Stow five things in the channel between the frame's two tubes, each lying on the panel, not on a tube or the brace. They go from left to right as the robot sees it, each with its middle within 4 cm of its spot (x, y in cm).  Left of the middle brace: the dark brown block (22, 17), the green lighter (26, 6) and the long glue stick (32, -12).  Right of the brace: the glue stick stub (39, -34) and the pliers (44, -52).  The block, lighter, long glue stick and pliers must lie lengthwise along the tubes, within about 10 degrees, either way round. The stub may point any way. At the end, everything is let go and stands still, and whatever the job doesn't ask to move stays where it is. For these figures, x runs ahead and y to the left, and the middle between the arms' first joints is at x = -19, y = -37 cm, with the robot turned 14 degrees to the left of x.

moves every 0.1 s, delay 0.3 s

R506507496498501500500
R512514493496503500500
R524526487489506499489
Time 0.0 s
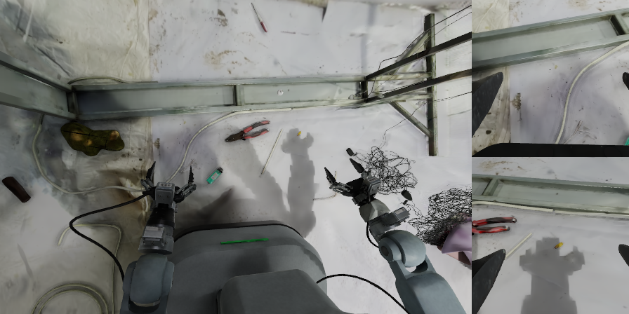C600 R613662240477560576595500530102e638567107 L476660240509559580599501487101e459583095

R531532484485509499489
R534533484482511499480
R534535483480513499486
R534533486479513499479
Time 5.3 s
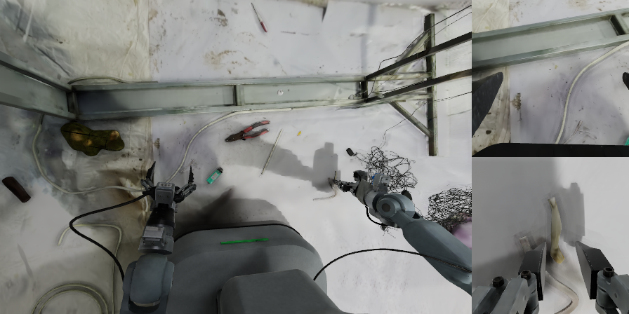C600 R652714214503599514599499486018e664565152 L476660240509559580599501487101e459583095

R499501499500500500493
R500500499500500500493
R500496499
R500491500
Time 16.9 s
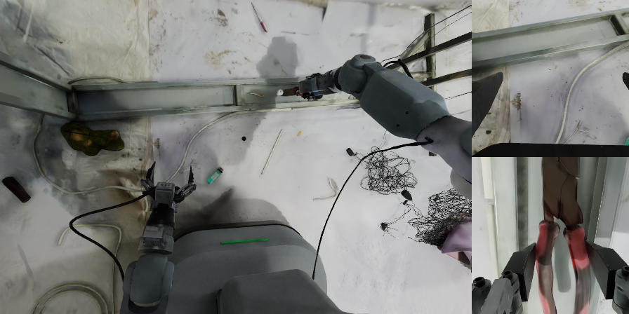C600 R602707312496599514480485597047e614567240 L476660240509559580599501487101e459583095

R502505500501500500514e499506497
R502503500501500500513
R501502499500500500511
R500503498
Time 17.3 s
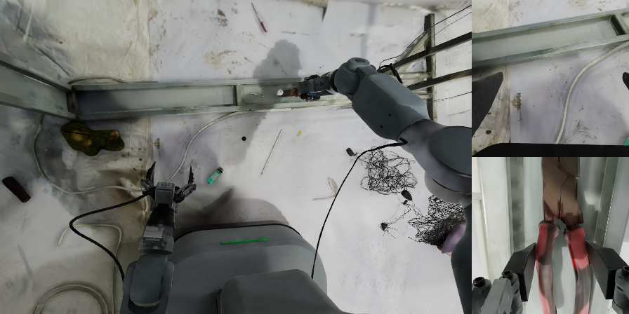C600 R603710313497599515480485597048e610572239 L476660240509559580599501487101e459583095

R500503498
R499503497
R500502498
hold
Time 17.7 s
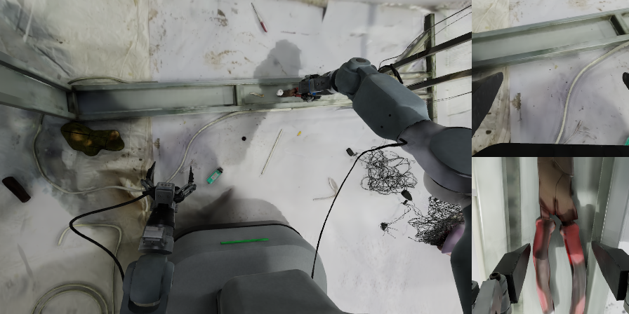C600 R604710314497599515481484597059e610573238 L476660240509559580599501487101e459583095

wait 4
R500489500 L508509497498503501500
R501478500 L515517493495505502500
R507459499 L526530488489511505487
R512449493 L533537485485517508487e468515526
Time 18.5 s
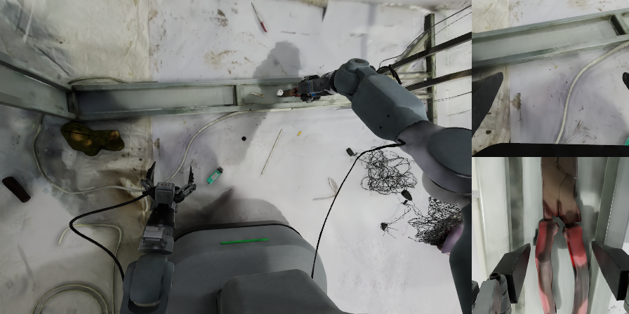C600 R604710312497599514480485597059e613569238 L477661240510559580599502486101e457584097

R526450484500499501509 L536538486483520509478e463520537
R536456477500499502509 L535537486482522510485
R545466472500500501512e551470469 L535536487484522508479
R525482484500500501507e529487479 L521520494490512505486
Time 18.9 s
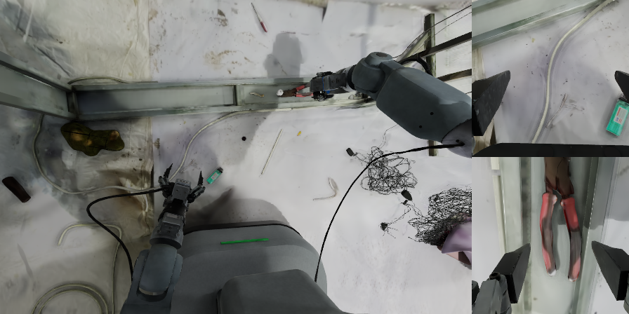C600 R611692310497599515480484597062e628556237 L488676233518576562593506465085e449589105

R522484484 L521523492488513507491e396482644
R521483487 L528534485483517510488e398477689
R530485487 L521551474478524517490e428472714
R508492494 L496559466479521521490e463471676
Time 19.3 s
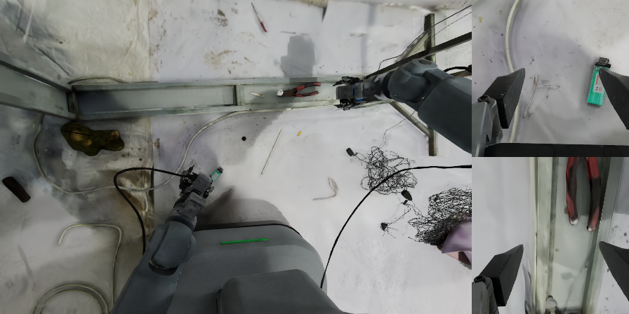C600 R625683302496599515480485597073e643545229 L502684231527585546584503446065e435595129

R501496499 L477558472483516522495e486473637
R498498501 L465543486490510518500e495478586
R499498501 L473520500497505510500e498487538
R499498501 L491505502500501503500
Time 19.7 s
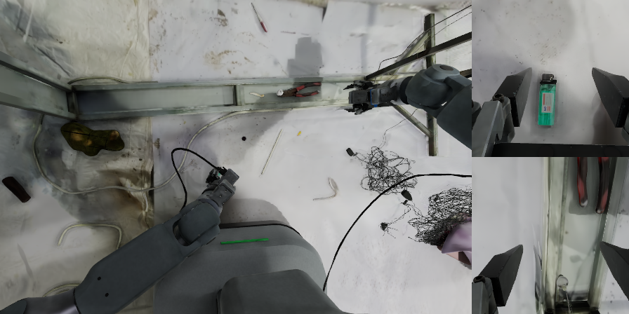C600 R633680299496599515481485597073e648542225 L518695224528593522571495430053e419594169

R499498501
hold
hold
hold
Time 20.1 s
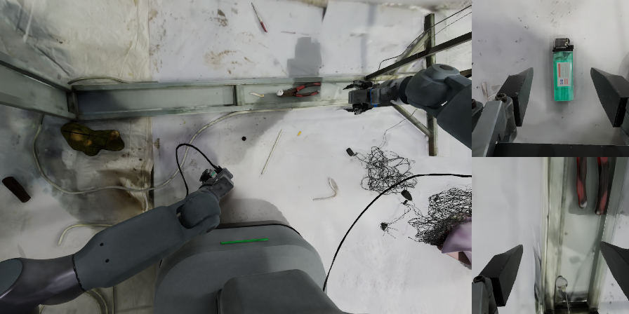C600 R633679299496599515480485597073e648542225 L511700224520596519569500427052e418590185

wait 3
L500509499
L501517498
L500525497500500500494
L499527498500500500494e509502517
L497523498e508499521
L496515503
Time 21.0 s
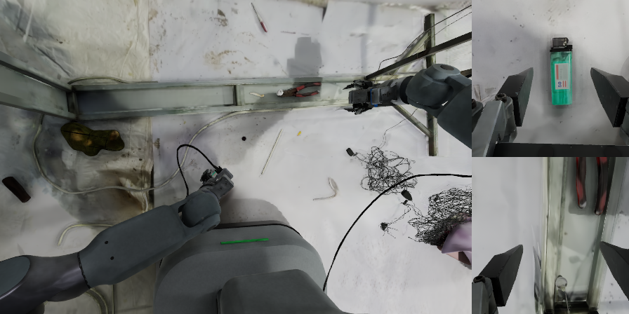C600 R633679299496599515481485597073e648542225 L512706223521596519569500427051e419591186

L498510502
L500507501
L500503501500500500463e503496514
L500501501500500500463e502494517
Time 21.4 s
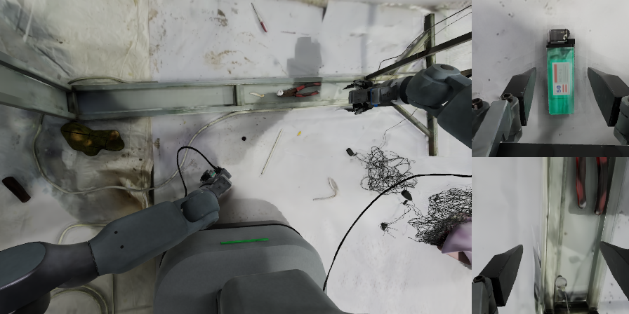C600 R633679299496599515481485597073e648542225 L511713223520596519569500427047e422591191

L499500504501501501473
L500500502500501501487
L500500501500500500487
L500499501500500500487e501494512
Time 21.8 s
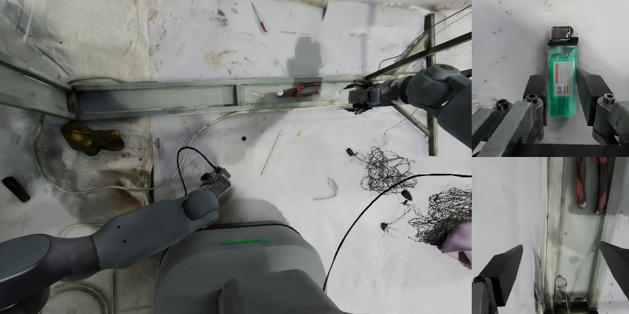C600 R633679299496599515481485597073e648542225 L511714223520596519569500427024e423590195

L499491500e498490514
L499483501
L501470499
L502461500
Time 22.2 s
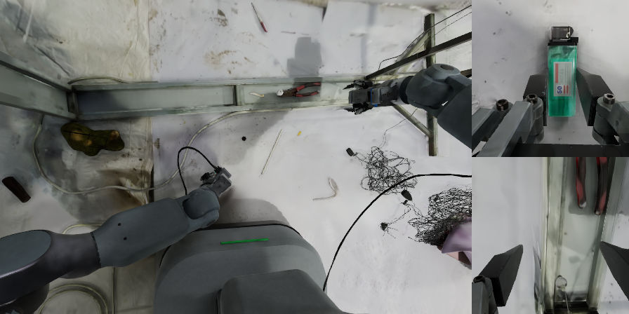C600 R633679299496599515481485597073e648542225 L511713223520596519569500427024e422589197

L504465502e490481511
L504473501e494483514
L501486500
L501495499
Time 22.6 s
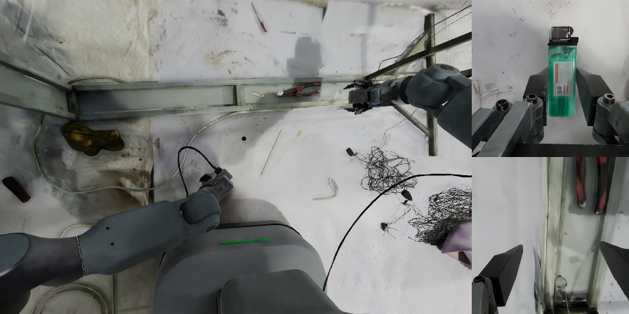C600 R633679299496599515481485597073e648542225 L511700223519596519569500427024e419584198

L499500498
hold
hold
hold
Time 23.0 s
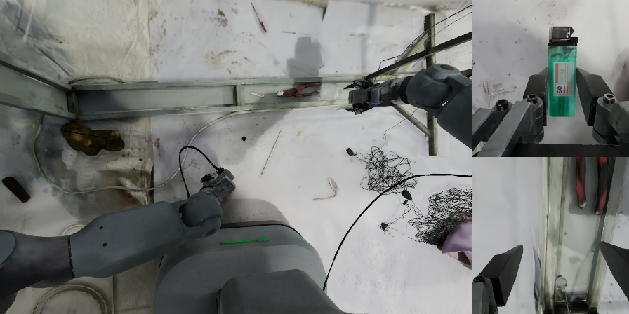C600 R633679299496599515481485597073e648542225 L511697223520596519568500427024e418581201

hold
hold
hold
L494499508500501500490
L487499517500502500490
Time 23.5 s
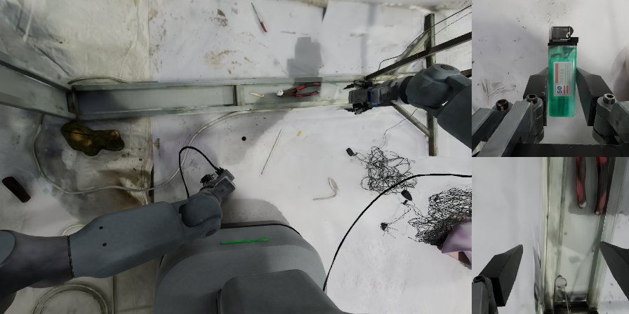C600 R633679299496599515481485597073e648542225 L511697223520596519568500427024e417580201

L473500534501505501490
L465501543502508501490e490467518
L457501552503510502490e491463520
L455500554502512502490
L453500556502512502490
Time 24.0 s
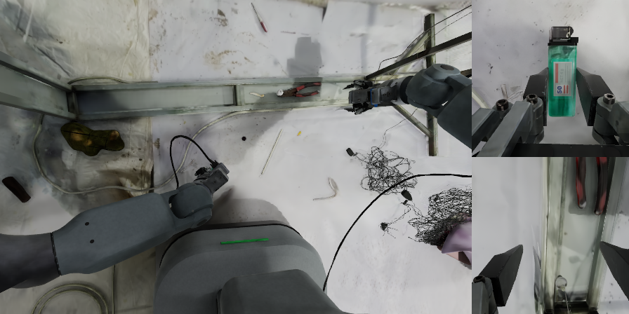C600 R633679299496599515481485597073e648542225 L503697233522596517563499422024e414573204

L453500557503513502490
L453501556503513502490
L452501555502513503490
L454500555502513503490
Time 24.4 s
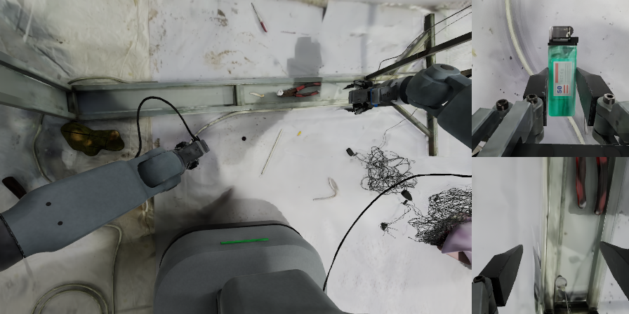C600 R633679299496599515481485597073e648542225 L487696253525596515546501411023e412561211

L454499557503513502490
L453500556503512502490
L451501556502511502490
L455509552502509502490
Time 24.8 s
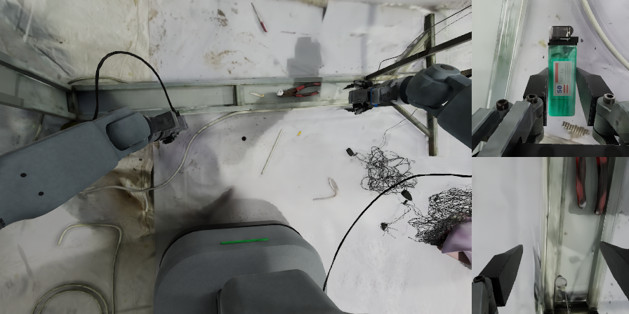C600 R633679299496599515481485597073e648542225 L470696273527596511526504404023e415556217

L456517549502507503490e531529515
L468529530501504503490e533538510
L479535520
L489530507
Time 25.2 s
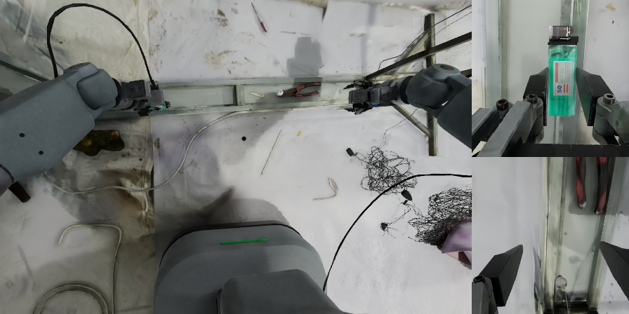C600 R633679299496599515481485597073e648542225 L455699292528596509510506401023e424561224

L492522503
L494512502
L498509501
L500504501500500500517
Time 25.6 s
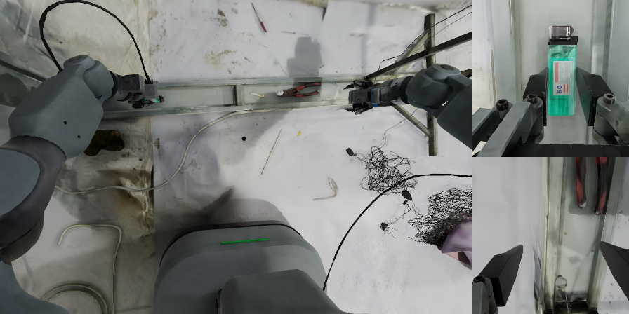C600 R633679299496599515481485597073e648542225 L450710297527596510510507401023e435572227

L500502500500501500517
L500501500500500500514
hold
hold
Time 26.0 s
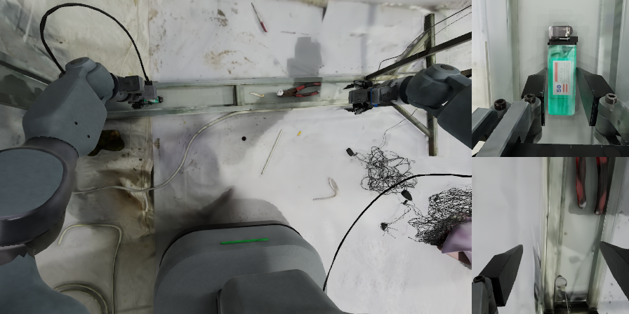C600 R633679299496599515481485597073e648542225 L449712297527596510510508401036e438576227

hold
hold
hold
hold
hold
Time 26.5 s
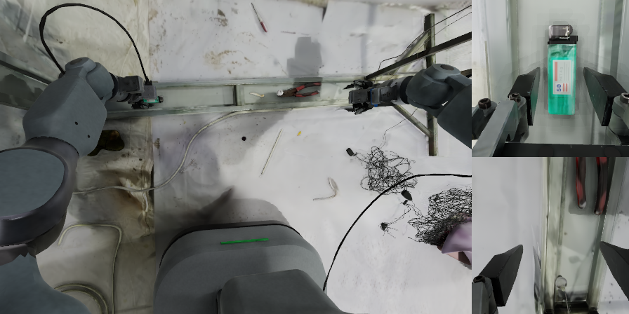C600 R633679299496599515481485597073e648542225 L449713297527596510510507401040e437575227

L500489500
L500479500
L510465496500499499500
L523458490499498499500
L546468479499495498500
L562481472499493497500
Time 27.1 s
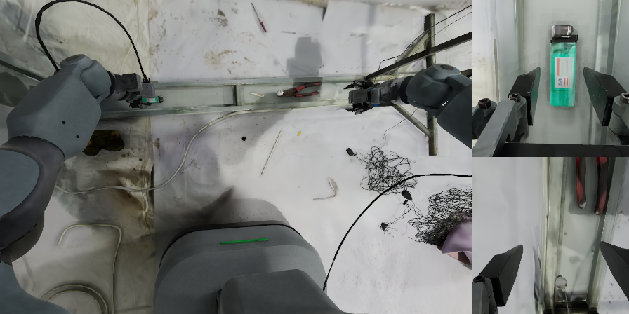C600 R633679299496599515481485597073e648542225 L449705297525596511512508401040e431568226

L572493462498491495500e485503484
L570496465499488496500e490513484
L569498463498486496500
L570498464498486496500
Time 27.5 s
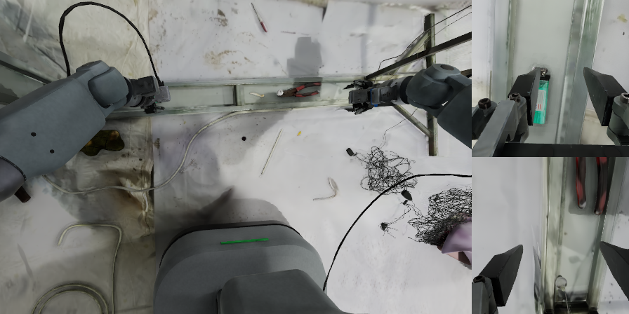C600 R633679299496599515481485597073e648542225 L468696289525596513525507403040e422561222

L567498465499485496505
L569499464499485496505
L568499464498484496505
L568498465498484496500
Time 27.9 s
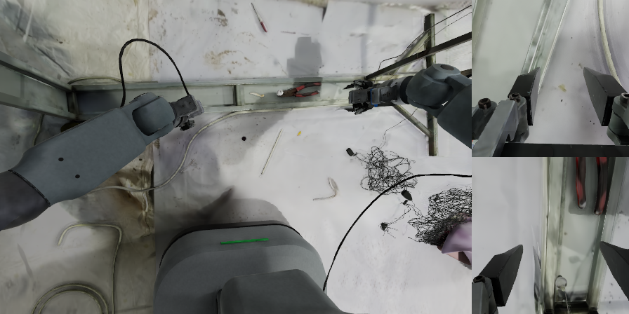C600 R633679299496599515481485597073e648542225 L493696277524595519547505412041e422569217

L566498465498484496500
L566499465498484496500e531536492
L565499465498485496500e536533494
L564499467499485497500
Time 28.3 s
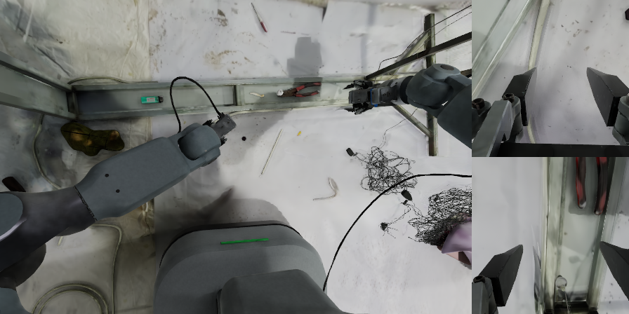C600 R633679299496599515481485597073e648542225 L519696265523595523568502426046e430584213

L564502465499486497500
L564504465498487497500
L556511469498488498500e550522494
L552516472499490498500e550517494
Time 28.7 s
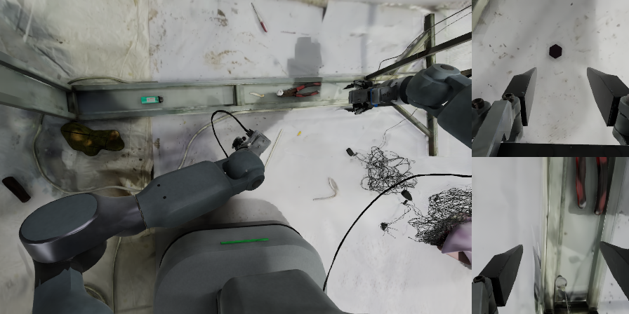C600 R633679299496599515481485597073e648542225 L546696252521594527582498443046e447598209

L535517480500494500500
L523515485499496500500
L508509495
L501504499
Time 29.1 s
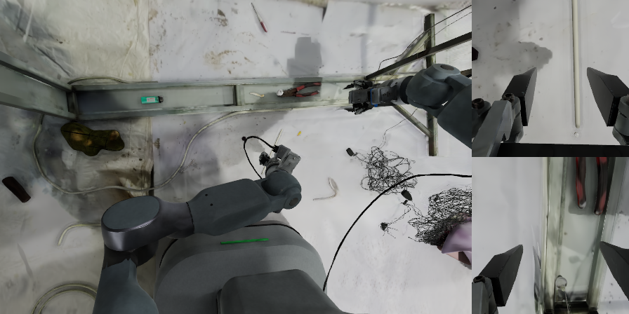C600 R633679299496599515481485597073e648542225 L568700241520594528589494455046e464607206

L498502501
hold
hold
hold
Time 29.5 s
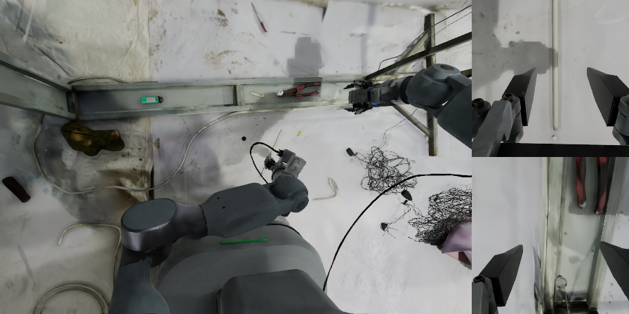C600 R633679299496599515481485597073e648542225 L570702240519594528590494457046e469609204

L498503499
L498505497
L497506496
L497507496500500500491
L497507497500500500491
L497507497500500501494e500497505
